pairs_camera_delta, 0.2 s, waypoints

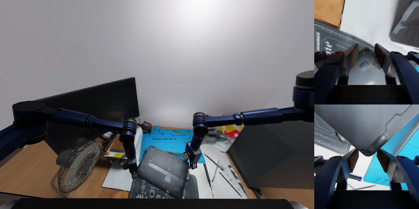R 201 381 656, 1 81 58, -30 -55 78, 41. L -133 408 612, -2 82 57, -29 -55 78, 36. Base. Camera 730, 1 -82 -57

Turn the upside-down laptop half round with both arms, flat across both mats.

R: position x=+2 y=+22 z=-32 rotation rx=-0.3 ry=+11.5 rz=+8.0 grip=-11 | L: position x=-1 y=-24 z=+36 rotation rx=+0.0 ry=+11.0 rz=+7.9 grip=-11 | base forward=+0 left=+0 turn_left=+0.0
